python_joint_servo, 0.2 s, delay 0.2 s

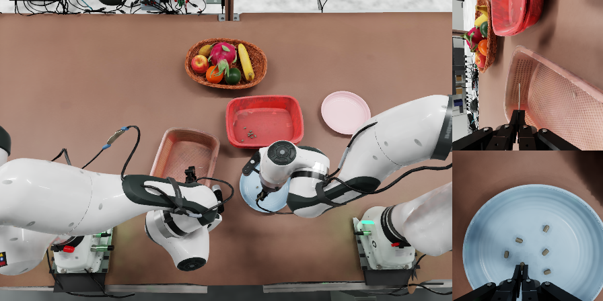R joints 32 11 36 -150 -9 156 25, 129 -128 39, -4 -2 -100, 78 -62 -2, 5. L joints -78 6 -15 -146 67 115 -61, 180 139 137, 82 8 -57, -57 -6 -82, 4. Camera -89 23 1049, 35 0 -94, -1 -100 0
right.servo_j([0.562, 0.190, 0.628, -2.614, -0.158, 2.729, 0.444])
right.gripper.move(0.005)
left.servo_j([-1.356, 0.105, -0.256, -2.553, 1.166, 2.003, -1.068])
left.gripper.move(0.004)

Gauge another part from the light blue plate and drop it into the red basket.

right.servo_j([0.457, 0.220, 0.712, -2.376, 0.008, 2.456, 0.019])
right.gripper.move(0.000)
left.gripper.move(0.000)
